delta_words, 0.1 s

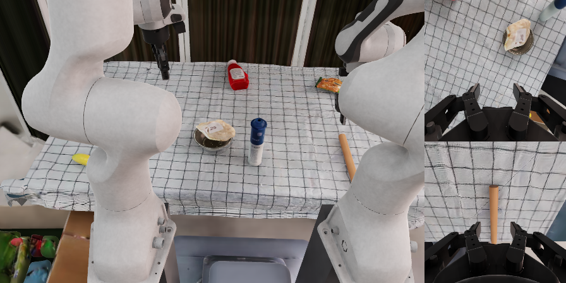R 452 781 894, 0 93 -37, 100 -1 -4, 55. L -153 632 963, 7 100 2, 30 0 -95, 60. Camera 903, 0 70 71, 100 0 0

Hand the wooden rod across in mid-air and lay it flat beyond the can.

R left 2 up 5 near 4 tipleft 1 close 1 L right 0
